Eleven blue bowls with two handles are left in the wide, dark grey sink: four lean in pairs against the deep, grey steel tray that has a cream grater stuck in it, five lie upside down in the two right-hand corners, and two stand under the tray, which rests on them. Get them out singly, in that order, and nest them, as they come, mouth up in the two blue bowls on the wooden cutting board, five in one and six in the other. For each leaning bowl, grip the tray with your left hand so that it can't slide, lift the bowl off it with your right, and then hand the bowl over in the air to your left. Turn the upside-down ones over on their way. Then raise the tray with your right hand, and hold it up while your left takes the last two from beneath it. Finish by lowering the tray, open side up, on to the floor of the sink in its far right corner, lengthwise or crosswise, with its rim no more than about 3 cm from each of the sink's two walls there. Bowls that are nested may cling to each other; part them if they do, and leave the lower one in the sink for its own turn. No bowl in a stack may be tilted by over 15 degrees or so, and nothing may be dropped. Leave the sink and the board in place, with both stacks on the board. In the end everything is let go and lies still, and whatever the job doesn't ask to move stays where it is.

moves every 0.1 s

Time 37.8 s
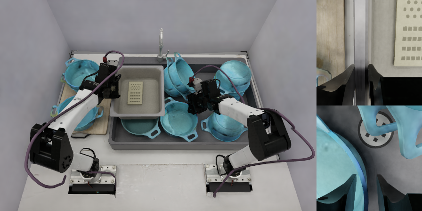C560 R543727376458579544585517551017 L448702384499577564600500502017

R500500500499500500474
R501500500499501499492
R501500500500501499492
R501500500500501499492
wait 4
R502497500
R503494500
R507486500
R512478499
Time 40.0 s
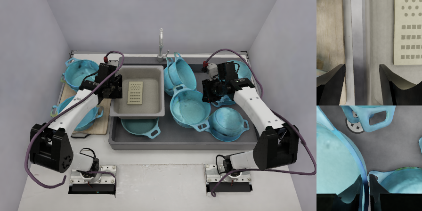C560 R556701377464582546588513545008 L448702384500577564600500499047

R500437501506501507492 L499500500500497500500
R497436501507502507492
R491437504507505508492 L499496500
R486439507507507508492 L498492500
R482443509506508508492 L498488500
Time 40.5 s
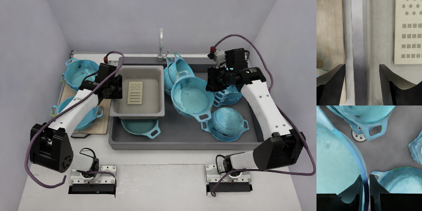C560 R555682381464577553590514541008 L448703384500578563600500500047

R469444515506510508492 L500472500502498500500
R457447520505511509492 L503455502504499499500
R452456520505512509492 L506445501506501499500
R454462518506512509492 L509442497508502498500
R460467516506513508492 L510446491507503499500
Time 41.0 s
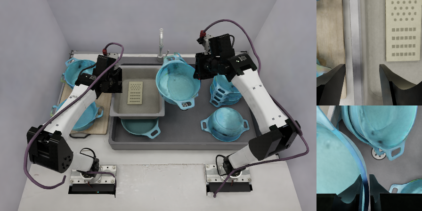C560 R538670386466573559593517533008 L450690385502575566600499498047

R473471513506510507492 L506458490506502499500
R474470514507510508492 L507455489508502499500
R473472513508509508492 L508452489510503499500
R467469514509508509492 L511445488511504499500
R471470513509506509492 L508450492511503498500
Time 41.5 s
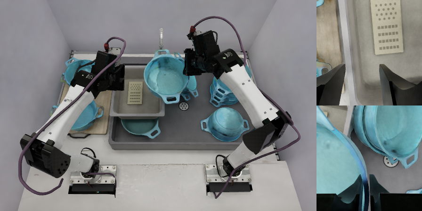C560 R527667389470572563595518525008 L456677381508571570600498491047

R477471513509505509492 L508449492512503498500
R483471513509506508492 L508451492512504499500
R482469513510505508492 L512446491513506499500
R482470511509503508492 L509451493512505499500
R487473509508502508492 L510450496513505499500
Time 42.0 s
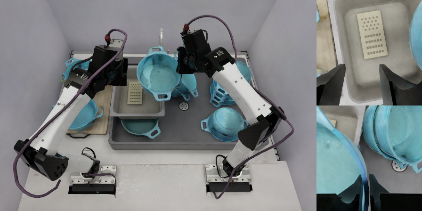C560 R521666391471571565596519521008 L461663380515563577599497484047

R492474508508502508492 L512451498513505499500
R494474508508502507492 L518447500514507499500
R494473507508501507492 L513458501511505499500
R494473507508500507492 L516465508510505500500
R494473506508500507492 L516472512509504500500
